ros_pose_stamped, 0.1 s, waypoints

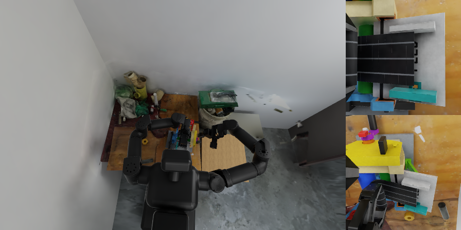R 370 -190 239, 4 62 -79, 7 78 62, 0. L 373 -66 180, -6 0 -100, 9 100 -1, 70. Camera -85 14 1424, 47 2 -88, 9 -100 2
right_pose: {position: {x: 0.3701, y: -0.1898, z: 0.2388}, orientation: {x: 0.038, y: 0.944, z: 0.326, w: 0.009}}
right_gripper: {position: 0.0000}
left_pose: {position: {x: 0.3730, y: -0.0665, z: 0.1796}, orientation: {x: -0.047, y: -0.998, z: 0.003, w: 0.030}}
left_gripper: {position: 0.0703}

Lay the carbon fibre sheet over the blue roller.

right_pose: {position: {x: 0.3695, y: -0.1896, z: 0.2392}, orientation: {x: 0.039, y: 0.944, z: 0.327, w: 0.009}}
left_pose: {position: {x: 0.3727, y: -0.0652, z: 0.1731}, orientation: {x: -0.047, y: -0.998, z: 0.000, w: 0.029}}
left_gripper: {position: 0.0671}
